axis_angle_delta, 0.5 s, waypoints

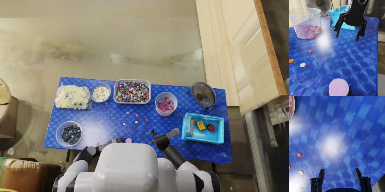R 252 -107 67, 21 11 -97, -93 -29 -23, 68. L 229 84 17, 30 -82 -48, -94 -34 0, 42. Camera 58 -22 1419, 34 -2 -94, -2 -100 1

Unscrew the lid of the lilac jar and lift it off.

right position: -1.7 16.6 0.3; rotation: -0.39 0.91 0.16 12.5; gripper: 6.8
left gripper: 0.0
